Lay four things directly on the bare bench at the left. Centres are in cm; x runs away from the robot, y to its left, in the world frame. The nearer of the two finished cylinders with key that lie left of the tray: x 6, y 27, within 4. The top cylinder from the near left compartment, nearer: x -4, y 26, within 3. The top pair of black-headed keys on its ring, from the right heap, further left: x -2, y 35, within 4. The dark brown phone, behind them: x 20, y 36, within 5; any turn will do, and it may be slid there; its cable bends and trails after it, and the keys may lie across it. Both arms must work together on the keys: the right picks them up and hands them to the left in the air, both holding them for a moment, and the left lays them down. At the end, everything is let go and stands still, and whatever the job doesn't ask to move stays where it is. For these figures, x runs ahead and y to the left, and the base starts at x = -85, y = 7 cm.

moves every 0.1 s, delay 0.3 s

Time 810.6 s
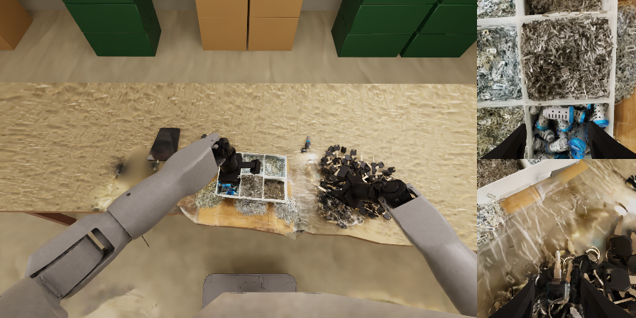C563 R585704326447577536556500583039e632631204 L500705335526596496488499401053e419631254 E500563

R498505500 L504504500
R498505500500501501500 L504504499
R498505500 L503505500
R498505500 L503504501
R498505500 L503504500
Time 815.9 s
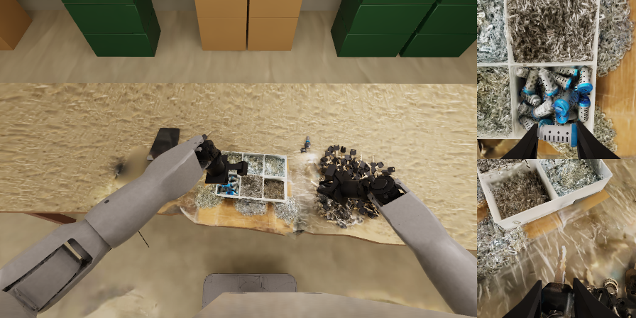C563 R569698325441574531547501588026e630632207 L487701331527596498492500400032e409628247 E500563

R464491503502493501490 L466504492500497499490
R473491504502496501490 L474504493
R472493503501496502490 L473507492500498501490
R469495503501494502490 L472507492501498500490
R463495504502493502490 L468507492500497500490
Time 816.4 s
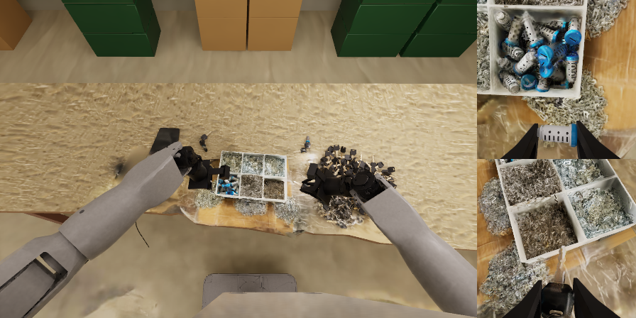C563 R553696325436573525538502592026e625635212 L471704328526596498497499400032e401625240 E500563

R473495504502495501490 L474506491
R473496503501495501490 L474507493500498500490
R469498502501494501490 L473509494501498499490
R465497504502494502490 L468512492501497500490
R471495504502496502490 L473511491
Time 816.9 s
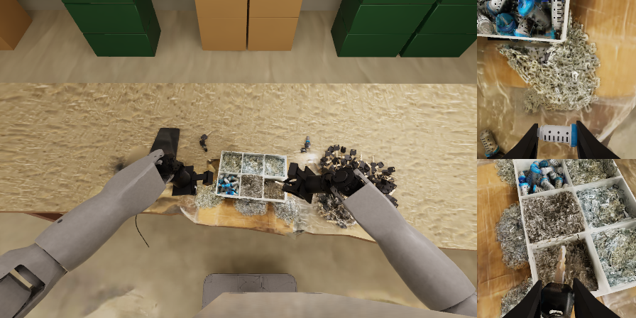C563 R538695324432571519530503595026e619639217 L460707324526596499500499400032e394622234 E500563

R472496503501495502490 L481514493
R469498502501494501490 L488516497
R465498505502494501490 L488519498500499499490
R472495504502496502490 L493514497
R471495503501495503490 L499511497
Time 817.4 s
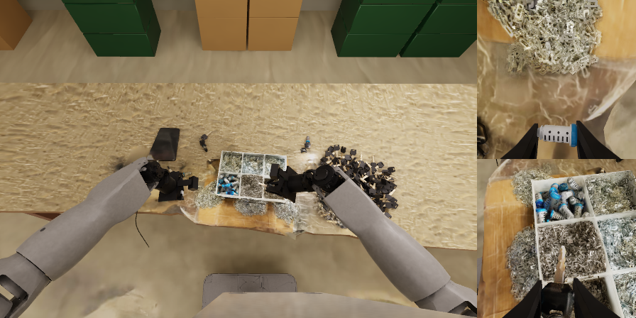C563 R524696324429569513520503598026e613641222 L447713322526597501503500400032e391620230 E500563

R469498502501494502490 L503508500
R466499504502494501490 L505508501
R471495504502495502490 L504506502
R473494503501495502490 L503502501
R477497503501496501490 L503499502
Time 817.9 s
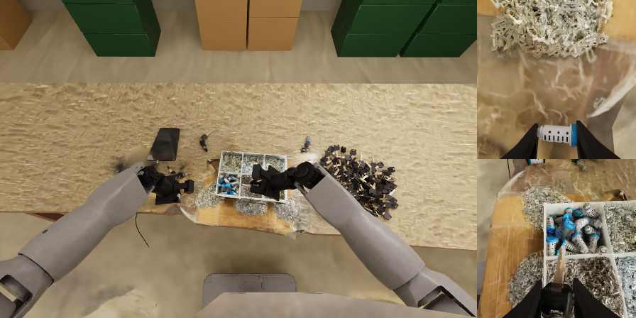C563 R508697324426567507511502599026e605643228 L444719321526597500504499400032e392621229 E500563

R480499504501497500490 L503498502
R482497503501497501490 L503499502
R483496501501497501490 L503499502
R490497502 L503498502
R493498502501498500490 L502498501
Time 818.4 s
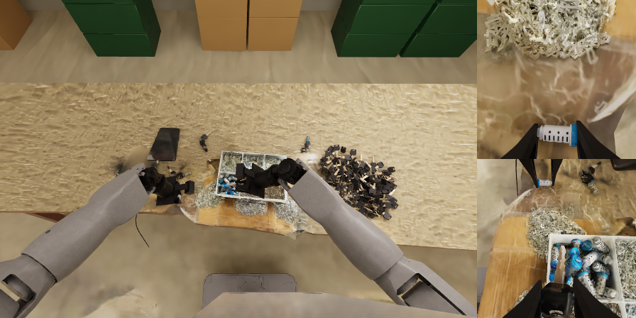C563 R496696324424565502504502600026e598645233 L444720320526596500504499400032e393622229 E500563

R493499502
R492499502501498501490
R491497502
R492498501
R493498501501499500490
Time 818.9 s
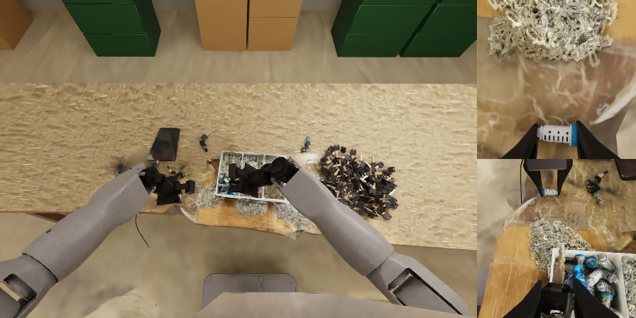C563 R492696324424565500501502600026e595645236 L445720321527596500504499400032e393622229 E500563

R496498501
R499498503
R501498503
R501499502
R501498502
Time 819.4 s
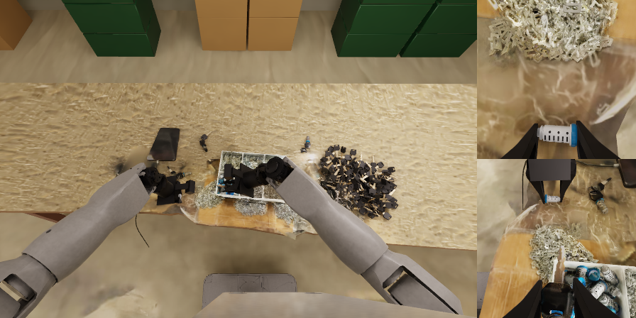C563 R489696324423564499500502600026e593645236 L445720321527596500504499400032e393622229 E500563

R501498502
R501498501
hold
L500499500500500500518
L500499500500500500518
L500499500500500500517
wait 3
